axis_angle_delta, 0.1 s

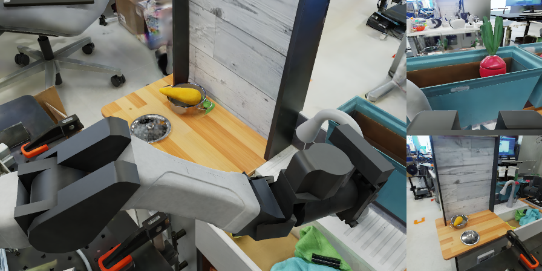R 695 -251 99, 96 -20 -21, -21 -98 -2, 10. Camera 238 -378 626, 43 56 -71, 79 -61 0

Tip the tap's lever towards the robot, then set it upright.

position: -0.1 -0.2 -0.7; rotation: -0.26 0.34 -0.90 2.1; gripper: 0.6
